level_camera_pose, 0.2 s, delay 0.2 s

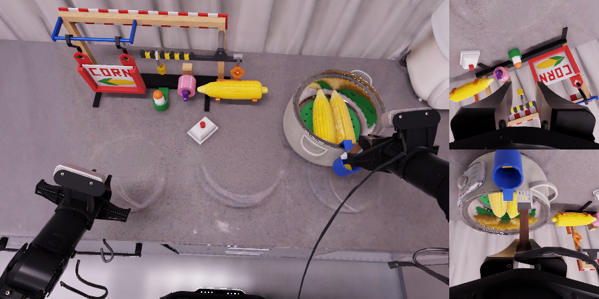R 297 512 247, -15 70 70, -99 -5 -16, 11. L -243 566 182, 2 60 80, -92 -31 26, 26. Camera 772, 2 91 40, 100 -2 0
R574628312485570570401495484011 L439642295502560580408469526026

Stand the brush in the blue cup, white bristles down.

R578633314491568573401502485000 L422648277496560580400492502027
